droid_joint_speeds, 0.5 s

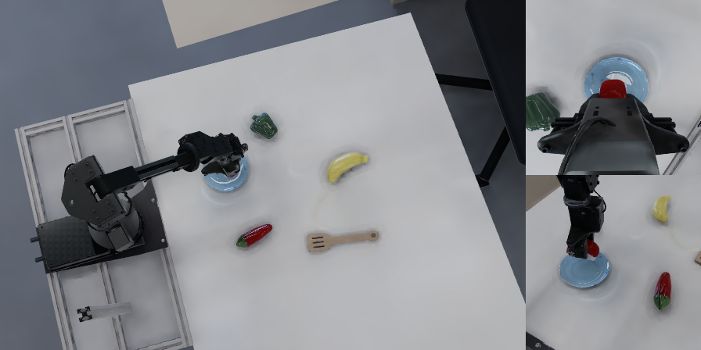R joints 14 0 41 6 50 83, 235 59 61, 0 0 -100, -96 -27 0, 29. Camera 236 -195 1452, 4 15 -99, 96 -28 0

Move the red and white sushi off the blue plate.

[-0.14, 0.19, -0.32, 0.03, 0.12, -0.58, 1.00]
